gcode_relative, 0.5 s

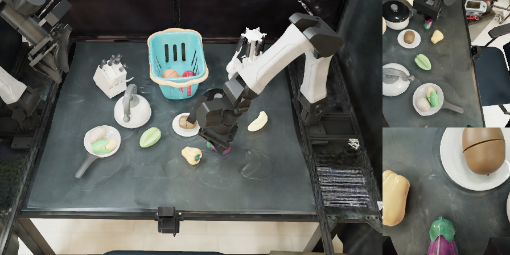R -114 -166 23, 14 28 -95, 92 -40 2, 33. L -78 271 310, -26 -64 -73, -96 10 25, 52. Camera -828 -54 1036, 62 -1 -79, -2 -100 0

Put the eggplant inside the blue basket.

T1 G91 G1 X62.9 Y27.2 Z86.1 A0.1 B-2.8 C5.7 S27.2
